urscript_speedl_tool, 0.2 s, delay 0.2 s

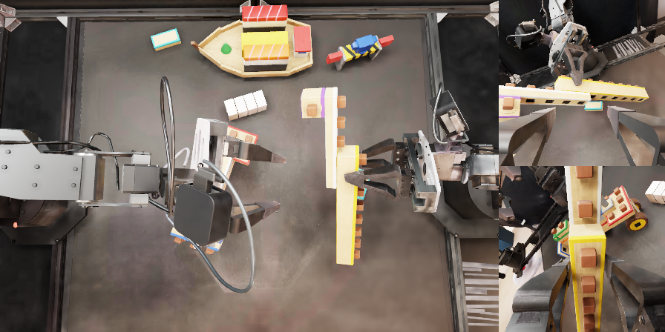R 161 479 59, -95 30 5, 25 69 68, 31. L 33 406 30, 92 38 -1, -14 32 -94, 54. Camera 697, 0 99 13, 100 0 0

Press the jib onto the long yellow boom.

speedl(in_tool([0.003, 0.027, 0.012, -0.26, -0.15, 0.28]), a=5) # right
rq_move(255) # right
speedl(in_tool([0.002, 0.028, 0.001, -0.24, -0.32, 0.57]), a=5) # left
rq_move(14) # left
